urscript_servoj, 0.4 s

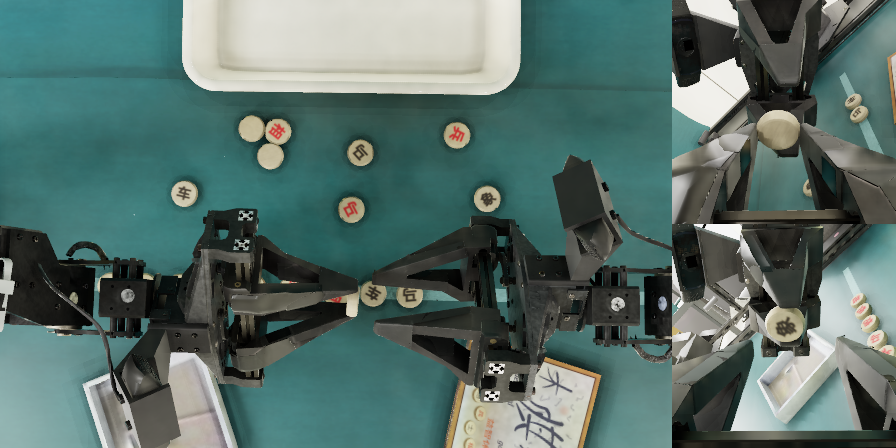R joints 8 15 58 7 -72 44, -28 -37 138, 0 100 -2, 71 -2 -71, 45. L joints -6 19 51 -6 -71 48, -30 4 143, -1 -100 1, -69 0 -72, 22. Camera -10 2 863, 5 1 -100, 2 -100 -1
servoj([0.1341, 0.2679, 1.0148, 0.1280, -1.2623, 0.7647]) # right
rq_move(67) # right
servoj([-0.1102, 0.3313, 0.8954, -0.1047, -1.2389, 0.8420]) # left
rq_move(164) # left

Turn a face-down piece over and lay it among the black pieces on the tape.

servoj([0.1302, 0.2788, 0.9601, 0.1250, -1.2247, 0.7508]) # right
servoj([-0.1161, 0.3377, 0.9049, -0.1104, -1.2584, 0.8341]) # left
rq_move(209) # left
